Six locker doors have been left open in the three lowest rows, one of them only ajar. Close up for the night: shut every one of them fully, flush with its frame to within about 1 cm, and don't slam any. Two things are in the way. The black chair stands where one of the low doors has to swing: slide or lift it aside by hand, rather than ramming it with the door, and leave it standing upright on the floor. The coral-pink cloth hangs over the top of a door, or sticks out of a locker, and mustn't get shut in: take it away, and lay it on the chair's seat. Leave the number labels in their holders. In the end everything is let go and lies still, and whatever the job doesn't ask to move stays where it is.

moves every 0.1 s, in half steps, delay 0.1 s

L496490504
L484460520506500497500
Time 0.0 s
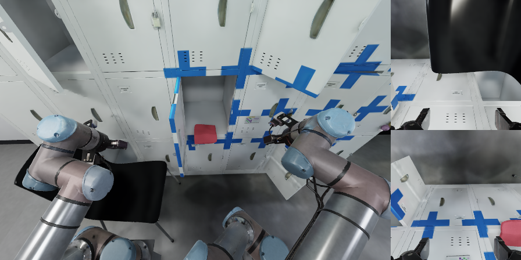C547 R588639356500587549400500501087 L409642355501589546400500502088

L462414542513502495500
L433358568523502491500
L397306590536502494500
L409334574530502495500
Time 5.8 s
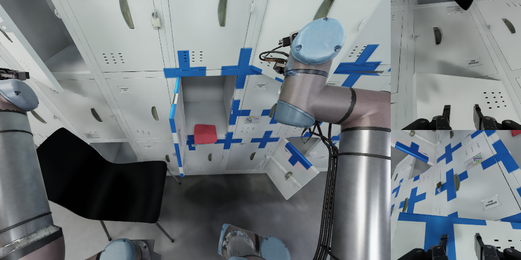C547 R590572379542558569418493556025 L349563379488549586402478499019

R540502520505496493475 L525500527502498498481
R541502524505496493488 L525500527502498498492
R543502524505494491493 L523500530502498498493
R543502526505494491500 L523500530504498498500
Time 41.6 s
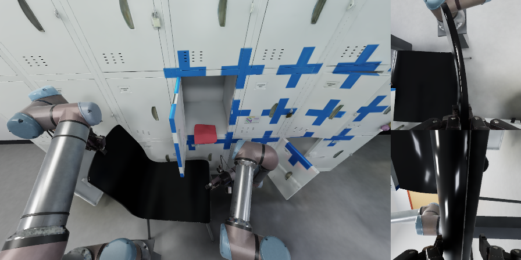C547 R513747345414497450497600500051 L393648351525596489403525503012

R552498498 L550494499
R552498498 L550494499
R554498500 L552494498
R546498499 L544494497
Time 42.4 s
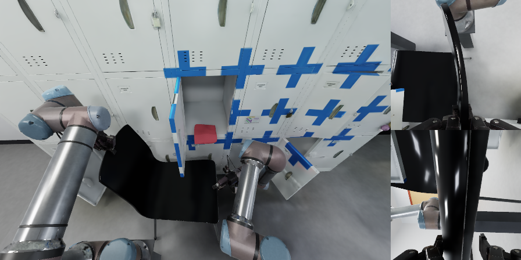C547 R524747345414497450497600500051 L404648351524596489403525503012

R552498500 L550494499
R554498500 L550494499
R554498498 L550494499
R546498499 L544496497
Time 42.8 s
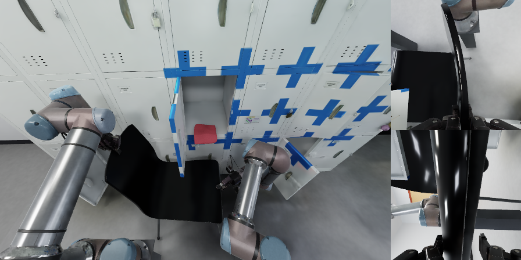C547 R531747345414497450497600500051 L411648351524596489403525503012

R546498499 L544496497
R546498499 L544494497
R550498499 L546494499
R552498498 L548494499
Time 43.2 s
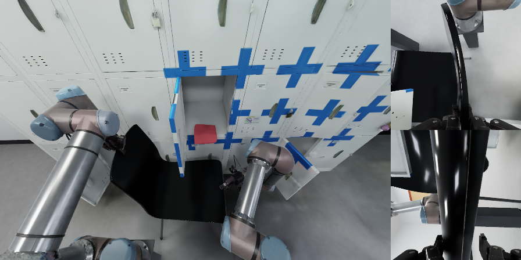C547 R536747345414498450497600500051 L416648351524596489403525503012

R552498498 L550494499
R552498498 L550494499
R550498499 L548494497
R546498499 L544496497
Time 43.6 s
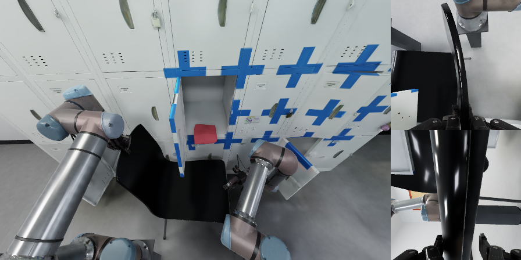C547 R542746345414498450497600501051 L422648351524596489403525503012

R544500499 L542496497
R540500500 L538496498
R536500500 L536496498
R534500500 L532496499
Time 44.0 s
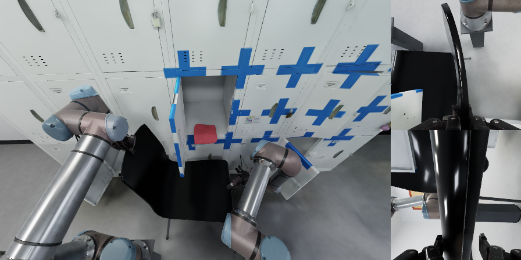C547 R546746345414498450497600501051 L426648351524597489403524503012

R532500499 L530498499
R528500499 L526498497
R526500499 L524498497
R524500499 L522496498
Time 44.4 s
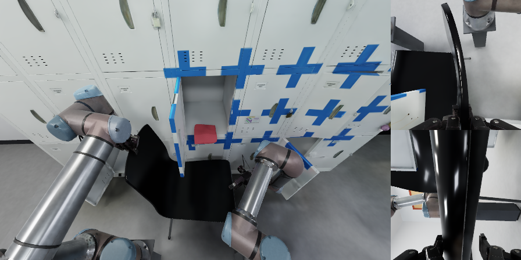C547 R549747345414498450497600501051 L429648351524597490403524503012

R522500500 L520496498
R520500500 L518496498
R518500500 L518496498
R518500500 L516496498
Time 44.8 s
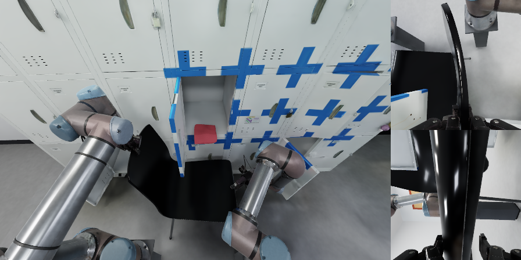C547 R552747345414498450497600501051 L432648351524597489403524503012

R516500498 L514496498
R514500498 L512496499
R510500499 L508498499
R508502499 L506498497
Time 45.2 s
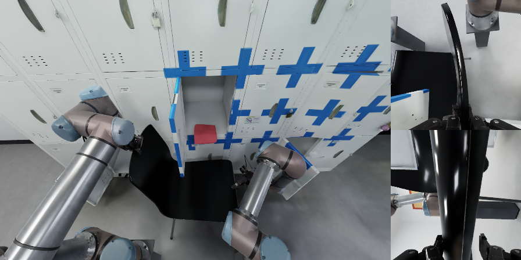C547 R553747345414498450497600501051 L433649351524597489403524503012

R506504499 L504500498
R504506500 L502502498
R504506500 L502502498
R504506500 L502504498
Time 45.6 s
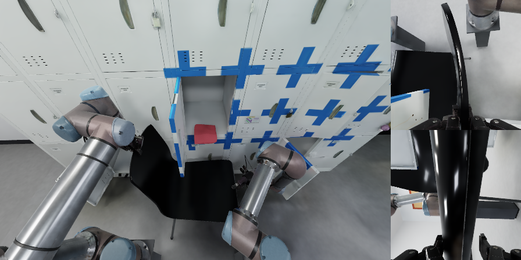C547 R554748345414498450497600501051 L434649351524597490403524503012

R504506500
R504508500 L502504498
R504508500 L502504498
R504508500 L502504500
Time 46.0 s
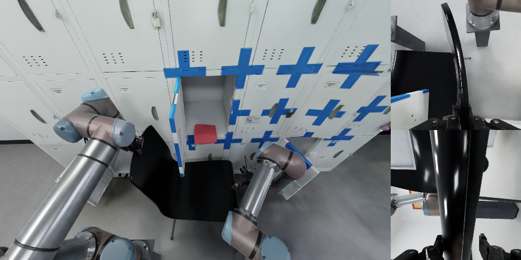C547 R554749345414498450497600501051 L434650351524597490403524503012

R504506500
R504504500
hold
hold
